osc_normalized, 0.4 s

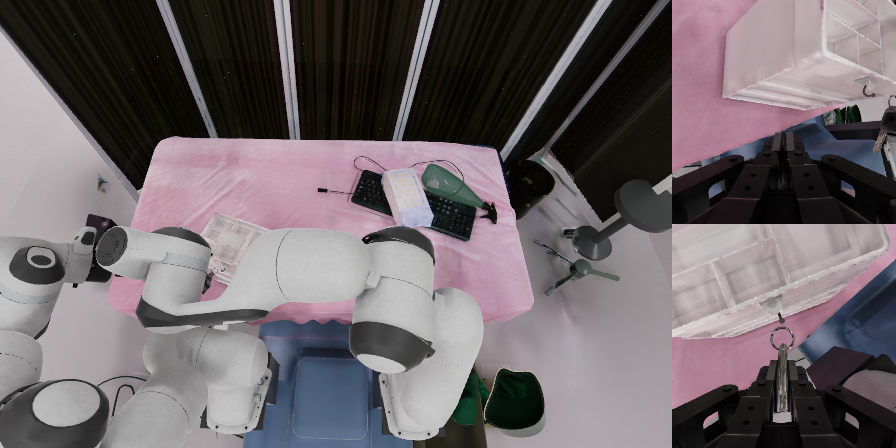R 195 317 278, 18 -15 -97, -64 -77 0, 6. L 214 458 251, 17 -68 -71, -23 -73 65, 1. Camera -112 -8 1159, 48 -1 -88, 3 -100 2

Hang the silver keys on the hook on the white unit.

[-0.002, 0.003, -0.044, -0.002, 0.001, 0.021, 1.00, 0.000, 0.000, 0.000, 0.000, 0.000, 0.000, 1.00]
